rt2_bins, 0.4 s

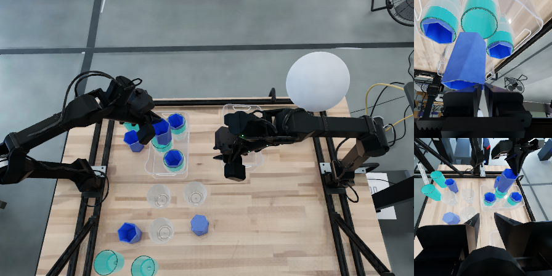R 12 -8 297, 5 67 -74, 100 -4 3, 26. L 160 183 239, 21 -67 -71, 94 34 -4, 3. Camera -285 20 1018, 43 0 -90, -1 -100 -1

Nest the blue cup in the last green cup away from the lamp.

0 125 121 129 128 128 128 170 132 136 121 128 128 134 255
